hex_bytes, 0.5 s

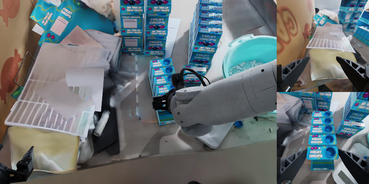R 104 706 373, -9 82 57, 99 0 16, 81. L -331 654 192, 7 58 81, 100 -1 -8, 82. Camera 794, 0 87 50, 100 0 0

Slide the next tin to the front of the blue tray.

7EE80782A8008008004D5800800800800800800000
